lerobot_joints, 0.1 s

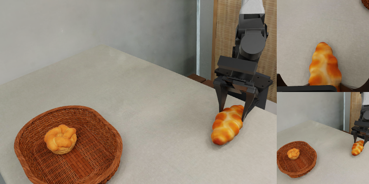R joints 34 64 22 -3 14 13, 240 122 34, 71 18 -68, 26 -97 2, 59. Camera 792 459 548, -48 -68 -55, -77 63 -11
{"j1.pos": 33.9, "j2.pos": 64.0, "j3.pos": 22.4, "j4.pos": -3.3, "j5.pos": 14.4, "j6.pos": 12.5, "grip.pos": 79}

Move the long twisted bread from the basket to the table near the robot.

{"j1.pos": 34.5, "j2.pos": 64.7, "j3.pos": 21.7, "j4.pos": -1.6, "j5.pos": 14.7, "j6.pos": 13.2, "grip.pos": 72}
